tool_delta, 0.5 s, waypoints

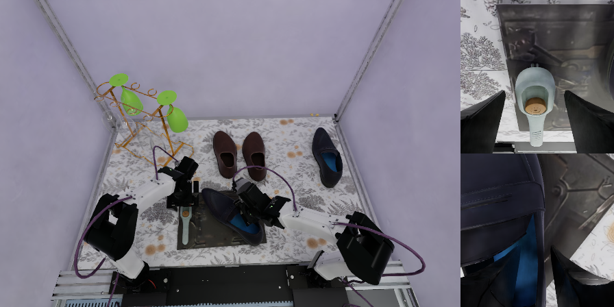R 61 906 339, -34 84 43, 81 2 59, 35. L -183 931 378, -1 99 17, 100 0 6, 69. Camera 973, 0 83 56, 100 0 0

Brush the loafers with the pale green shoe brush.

R512500430499495499501 L480488430501498500501
